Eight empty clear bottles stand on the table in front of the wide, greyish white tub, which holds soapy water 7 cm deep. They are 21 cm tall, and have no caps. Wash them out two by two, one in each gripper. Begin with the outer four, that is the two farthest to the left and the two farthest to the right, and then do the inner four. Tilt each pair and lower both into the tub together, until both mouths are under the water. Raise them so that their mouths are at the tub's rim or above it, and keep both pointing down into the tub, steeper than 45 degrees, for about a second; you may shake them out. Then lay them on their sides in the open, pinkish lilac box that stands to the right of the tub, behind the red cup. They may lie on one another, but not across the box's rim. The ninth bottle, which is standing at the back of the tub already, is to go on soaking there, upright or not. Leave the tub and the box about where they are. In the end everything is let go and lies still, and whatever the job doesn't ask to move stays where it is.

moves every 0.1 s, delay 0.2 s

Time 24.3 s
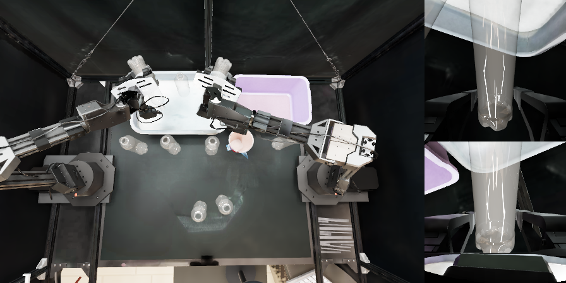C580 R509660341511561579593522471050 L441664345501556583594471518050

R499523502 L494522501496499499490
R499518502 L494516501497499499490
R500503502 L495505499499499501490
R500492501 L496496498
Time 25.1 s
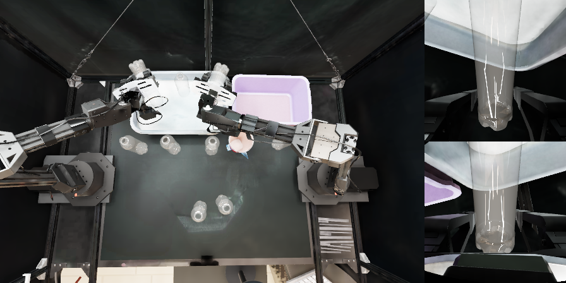C580 R509671343518556581594514470050 L439672346500560580594473520050

R497438497505500501490 L506444490508499503490
R499446498505501501490 L503452492507499502490
R500458499504501502490 L502466494505500501490
R501467500503501502490 L501477496504500500490
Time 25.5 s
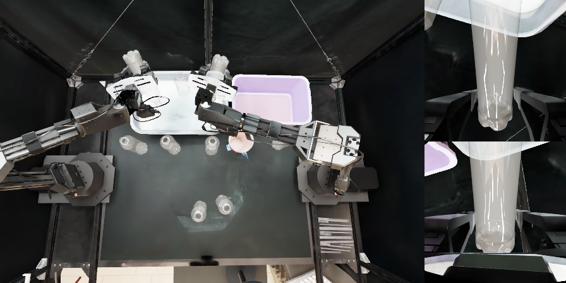C580 R508656342519552583595512471050 L442652342496550587596477517050

R501476500 L501486498
R501481500 L500491499
R501484500 L500494499
R501485500 L501494499
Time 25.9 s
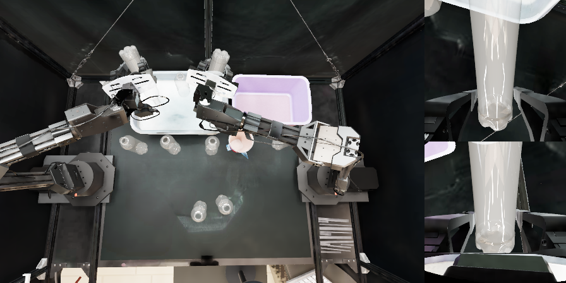C580 R507649341520551584595513470050 L442646341496547588596478516050

R501486500 L501495499
R501485500 L500496499
R500488500 L500497500
R500492500
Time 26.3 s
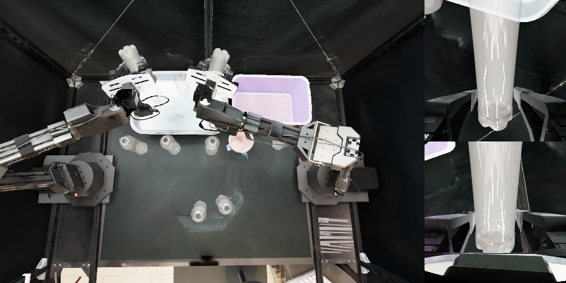C580 R507649341520550584595513470050 L442645341496546589596477516050

R500496500
R501498500
hold
hold
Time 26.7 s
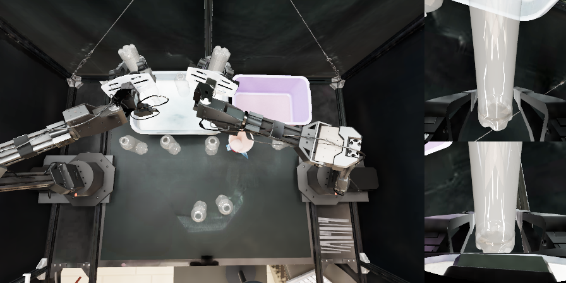C580 R507646341519550585594514470050 L442644341496546589596477516050

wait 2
R506503500499502503490 L503500499500499499490
R511505500498504505490 L506500497500498498490
R526513499495509512490 L515500493501496495490
R541521500492514518490 L523502490501495492490
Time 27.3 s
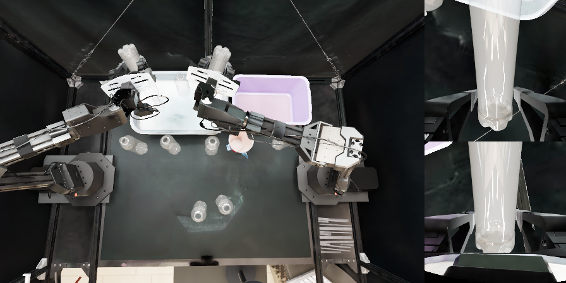C580 R508645341519550585594515470050 L442644341496546589596477516050

R559529499489521526490 L534502486503494488490
R570535499488526530490 L540501483504492486490
R573540494486530532490 L548501481506490482490
R573543491485531533490 L552500481508489479490
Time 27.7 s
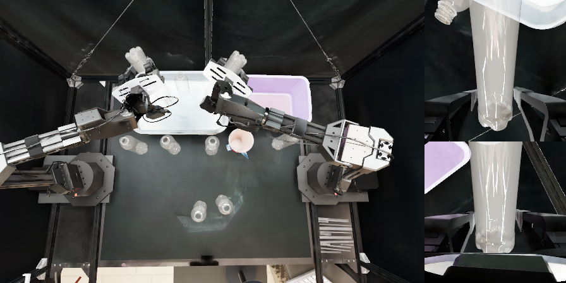C580 R522650340519562576579536451050 L451642337495544590591464522050

R572545488485533533490 L554499482510489477490
R571547486485534532490 L554499483512489476490
R568550486485533529490 L554499485513490474490
R565552486485531526490 L554499485514490473490
